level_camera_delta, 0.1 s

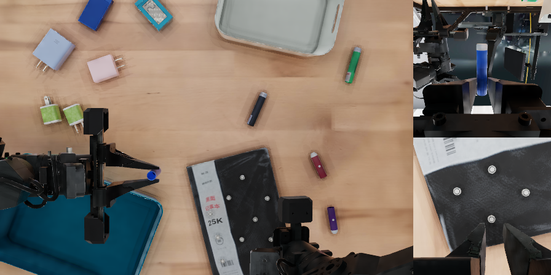R 127 809 -215, -23 97 1, 0 -1 100, 16. L -72 682 -81, 100 3 0, 0 0 100, 14. Camera 858, 1 100 -4, 100 -1 0

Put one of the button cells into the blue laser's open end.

R499506500500500500499 L500500500500500500486
